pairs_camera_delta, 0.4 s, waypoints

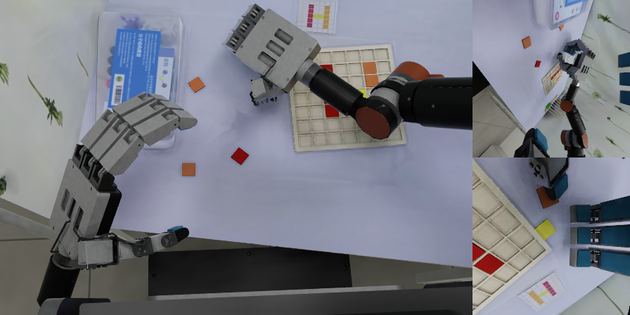R 45 -174 986, 19 8 98, 30 94 -14, 18, tips -101 -70 133, -90 -98 127, -66 -115 124, -40 -130 120. L -96 58 736, 76 -1 65, -4 -100 3, 141, tips -105 37 147, -155 202 129, -125 219 128, -94 233 128. Camera 907, 0 -28 -96

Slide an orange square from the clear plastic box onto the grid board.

R: position x=+14 y=-1 z=+0 rotation rx=+0.3 ry=-3.4 rz=-13.0 grip=+3 thumb thumb_x=+0 thumb_y=-1 thumb_z=+0 index index_x=+0 index_y=+1 index_z=-1 middle middle_x=+0 middle_y=+0 middle_z=+0 | L: position x=+0 y=+0 z=+0 rotation rx=+0.0 ry=+0.0 rz=+0.1 grip=+1 thumb thumb_x=+0 thumb_y=+0 thumb_z=+0 index index_x=+0 index_y=+0 index_z=+0 middle middle_x=+0 middle_y=-1 middle_z=+0 ring ring_x=+0 ring_y=+1 ring_z=+0
